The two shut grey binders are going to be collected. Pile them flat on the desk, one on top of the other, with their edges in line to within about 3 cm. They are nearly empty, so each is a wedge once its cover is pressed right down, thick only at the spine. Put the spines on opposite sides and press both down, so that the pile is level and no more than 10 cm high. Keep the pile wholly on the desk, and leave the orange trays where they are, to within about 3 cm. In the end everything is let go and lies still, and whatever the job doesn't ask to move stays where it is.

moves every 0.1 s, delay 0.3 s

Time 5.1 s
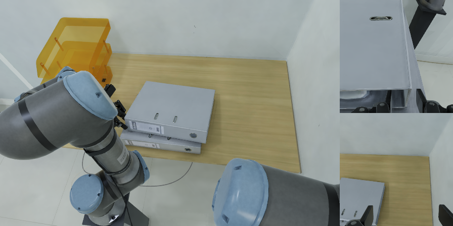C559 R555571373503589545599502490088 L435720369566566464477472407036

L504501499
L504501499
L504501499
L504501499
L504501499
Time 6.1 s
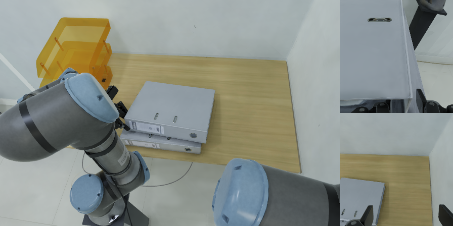C559 R555571373503589545599502490088 L437721368566566464477472407036

L502500500
hold
hold
hold
L500500501500500501463
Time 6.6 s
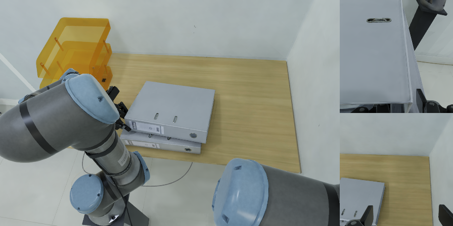C559 R555571373503589545599502490088 L438722368566566464477472407036

L500500501500500501463
L500500501500500500463
hold
L500500500500500500478
L500500500500500500494
hold
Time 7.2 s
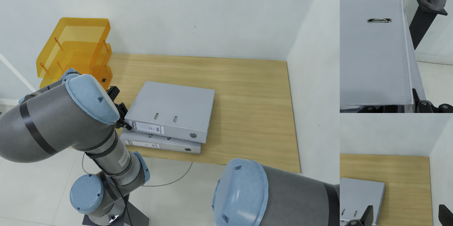C559 R555571373503589545599502490088 L438722368565566464477471407005

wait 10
L502486504501501504496
L504473508503502508496
L510454512504504514496
L515438515505505519495
L523427517506506522495
L529420517506507524495
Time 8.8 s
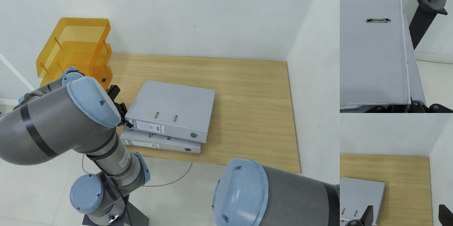C559 R555571373503589545599502490088 L439718369562569464477471407004

L525437512505506519495
L530436511506506520495
L535436510506506521495
L543432509506507523495
L550428509507507525495
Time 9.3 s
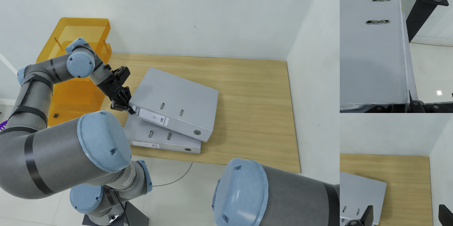C559 R555571373503589545599502490088 L446698373543583464477471407004

L541444506505506519495
L546446504506506519495
L551447503505506520495
L559446502506507522495
L566443501506507524495
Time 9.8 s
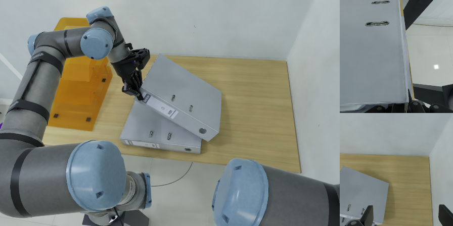C559 R555571373503589545599502490088 L458679376521592467478471407004

L564440502506507522495
L560438503506507519495
L546441508505509514495
L533444512505512509495
L520457516505518504495
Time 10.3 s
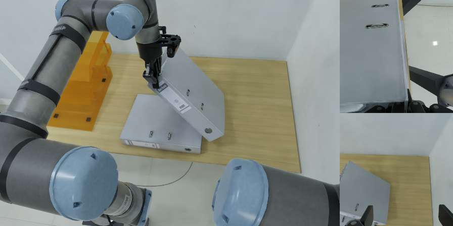C559 R555571373503589545599502490088 L476662377497596471477471407004

L511468519505523501495
L505479521505528499495
L501486522505531498495
L499491523505533497495
L499493524505534496495
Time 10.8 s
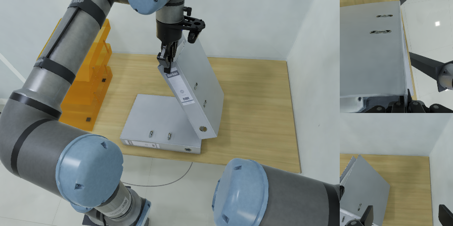C559 R555571373503589545599502490088 L483649381486597478464474410004

L498495524505535495495
L498496524505535495495
L498497524505535495495
L497497524504535495495
L497498524504534495495
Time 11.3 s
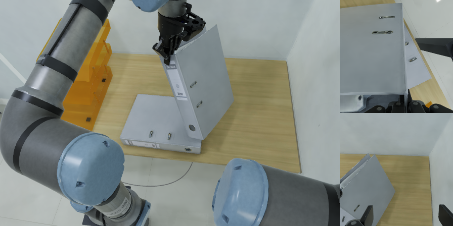C559 R555571373503589545599502490088 L483647388484598489432481430004

L497498524503534495495
L497499523503534494495
L497499523502535494495
L498500523502535494495
L498501523501535494495
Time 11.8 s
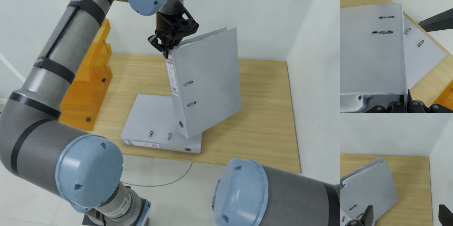C559 R555571373503589545599502490088 L482646395487599498410487458004

L498501523501535493495
L498502523501534493495
L498502523500534493495
L498503522500534493495
L498504522499535494495
